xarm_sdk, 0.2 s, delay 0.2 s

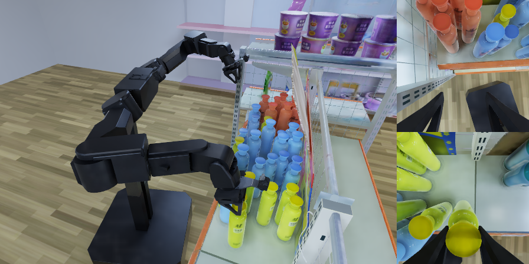R 562 -518 217, 36 -7 -93, -23 -97 -1, 38. L 560 238 300, 46 -14 -88, -29 -96 0, 54. Base. Camera 499 -961 770, -10 82 -56, 99 12 0
right.set_servo_cartesian([562.2, -518.2, 216.7, -179.2, -21.5, -13.7])
right.set_gripper_position(326)
left.set_servo_cartesian([560.3, 238.3, 299.8, 179.9, -28.7, -16.8])
left.set_gripper_position(462)
base.move(0.0, 0.0, 0.0)

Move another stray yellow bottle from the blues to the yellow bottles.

right.set_servo_cartesian([580.0, -520.9, 202.1, -179.3, -21.0, -11.7])
right.set_gripper_position(0)
left.set_servo_cartesian([560.6, 238.4, 299.8, 180.0, -28.8, -16.8])
left.set_gripper_position(477)
